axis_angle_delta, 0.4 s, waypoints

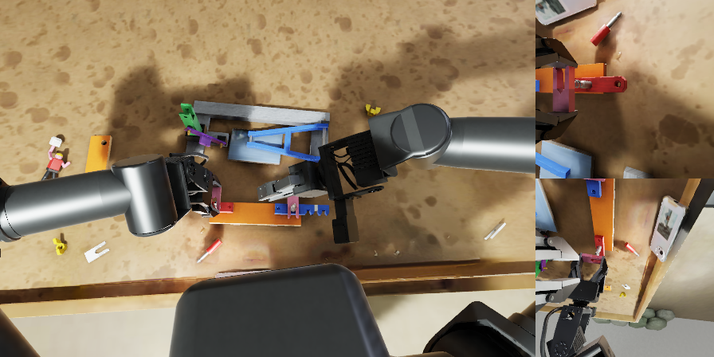R 315 -24 221, 0 79 -61, -8 61 79, 24. L 352 106 88, -4 -24 -97, 99 -14 0, 58. Camera 146 -2 848, 30 -4 -95, -11 -99 0

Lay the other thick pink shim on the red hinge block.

right position: 0.0 0.0 0.0; rotation: -0.96 -0.20 0.18 0.1; gripper: 2.6
left position: -0.1 -0.1 -1.7; rotation: -0.68 0.45 -0.59 0.3; gripper: 4.3
